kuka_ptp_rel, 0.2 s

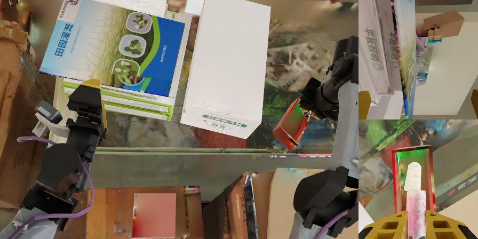R joints -21 144 148 -85 3 16, 474 -446 113, 12 -10 -99, -60 -80 0, 11. L joints -26 96 46 49 -14 -90, 451 77 230, 97 -22 -2, 2 -1 100, 93. Camera 148 -8 856, 37 -12 -92, -5 -99 11

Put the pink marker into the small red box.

R: PTP_REL {A1 0.11, A2 -0.38, A3 -4.11, A4 3.18, A5 -0.05, A6 0.05}
R: GRIP(0.5)
L: GRIP(92.9)
